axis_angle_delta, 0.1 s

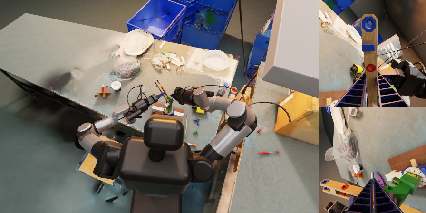R 488 -65 211, 54 54 -64, -47 -44 -76, 5. L 485 -8 238, 69 -72 -2, -36 -37 86, 20. Camera -172 -22 1221, 49 3 -87, 8 -100 1

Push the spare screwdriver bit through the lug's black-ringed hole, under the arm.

right position: 0.0 0.0 0.0; rotation: -0.40 -0.84 0.37 0.1; gripper: 0.0
left position: 0.0 0.0 0.0; gripper: 0.0
